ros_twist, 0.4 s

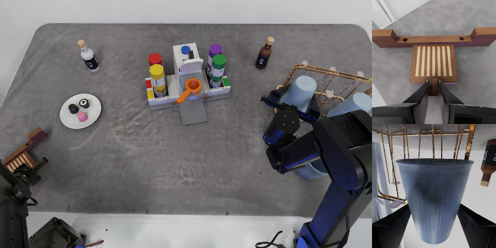R 416 -328 129, 83 -55 -2, 55 83 -5, 68. L 172 479 45, 43 47 -77, 74 -67 1, 14. Camera -1 -3 726, 46 2 -89, 2 -100 -1

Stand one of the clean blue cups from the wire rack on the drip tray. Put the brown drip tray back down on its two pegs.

right_twist: {linear: {x: 0.002, y: 0.002, z: 0.116}, angular: {x: 0.00, y: -0.01, z: 0.02}}
right_gripper: {position: 0.027}
left_twist: {linear: {x: 0.095, y: -0.239, z: 0.029}, angular: {x: -0.02, y: 0.00, z: -0.33}}
left_gripper: {position: 0.000}
